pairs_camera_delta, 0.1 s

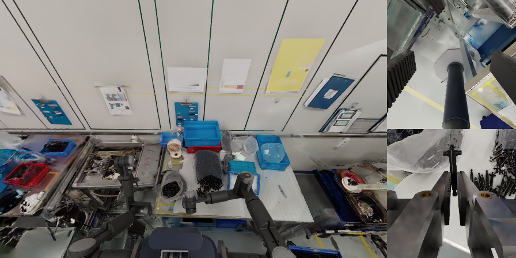R -42 483 1148, -9 18 98, 90 -42 16, 7. L -455 450 1175, 1 75 67, 78 -42 46, 74. Camera 1315, 1 -70 -71

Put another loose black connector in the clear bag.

R: position x=-44 y=-9 z=-28 rotation rx=+2.8 ry=-2.0 rz=-4.3 grip=-7
